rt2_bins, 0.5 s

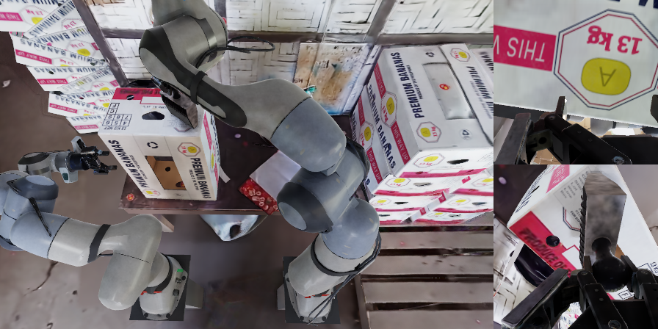R 456 184 676, 11 25 -96, -81 58 6, 36. L 436 534 261, 5 -100 0, 22 1 97, 88. Camera -137 -47 1293, 48 1 -88, 2 -100 0

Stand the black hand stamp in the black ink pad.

0 128 82 135 128 128 128 255 128 128 128 128 128 128 0
